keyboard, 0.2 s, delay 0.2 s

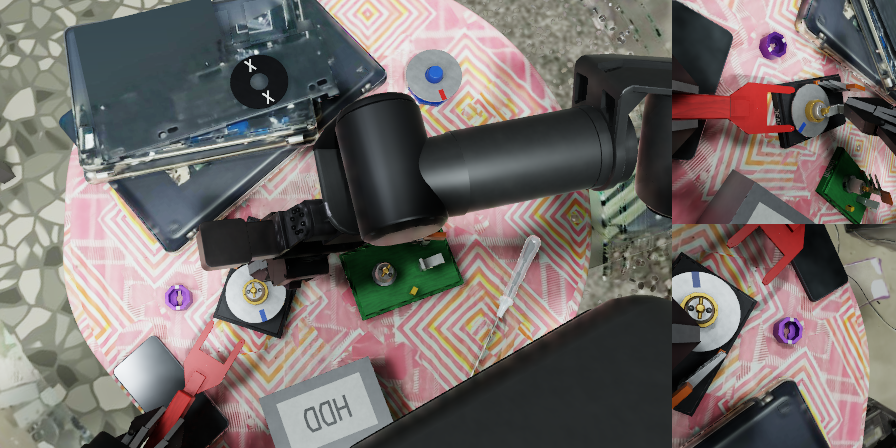R -93 824 125, -46 88 -10, -21 0 98, 0. L -206 830 -69, 34 74 58, 86 0 -51, 20. Camera 910, 0 98 21, 100 0 0

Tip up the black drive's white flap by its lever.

R> d4 f1 w12 L> x11
